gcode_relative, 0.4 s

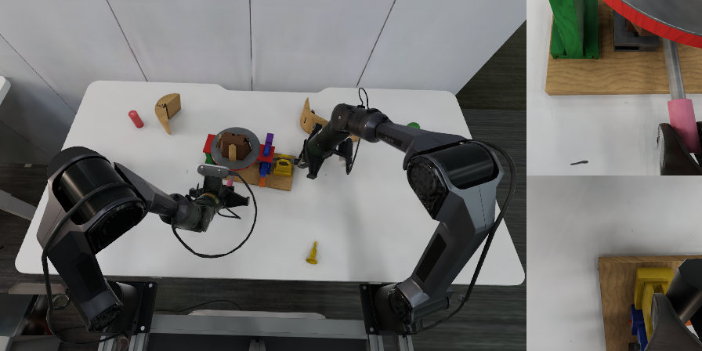R 367 -126 91, 6 31 -95, -98 19 0, 20. L 296 93 46, 62 -22 -75, -20 -97 11, 17. Camera -12 3 765, 44 -2 -90, 0 -100 2

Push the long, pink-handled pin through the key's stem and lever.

T1 G91 G1 X0.0 Y0.0 Z0.0 A0.0 B0.0 C0.0 S0.0
T2 G91 G1 X4.9 Y0.4 Z-2.2 A0.0 B0.1 C0.0 S0.0
